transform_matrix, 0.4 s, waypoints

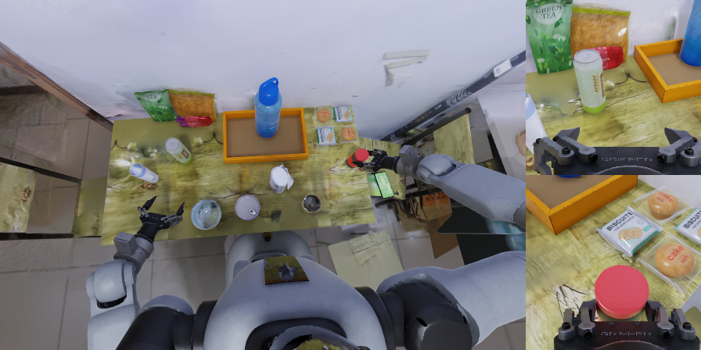R 439 -408 66, 46 45 -77, 71 -71 0, 57. L 300 349 191, 78 -21 -59, -27 -96 -2, 102. Camera 160 34 957, 25 -3 -97, -8 -100 1
right matrix: 0.540 0.707 0.456 0.439 0.543 -0.707 0.452 -0.408 0.643 0.003 -0.766 0.066; gripper: 0.057
left matrix: 0.561 -0.274 0.781 0.300 -0.181 -0.962 -0.207 0.349 0.808 -0.025 -0.589 0.191; gripper: 0.102

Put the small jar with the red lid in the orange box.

right matrix: 0.544 0.701 0.461 0.447 0.537 -0.713 0.451 -0.386 0.645 0.002 -0.764 0.090; gripper: 0.031
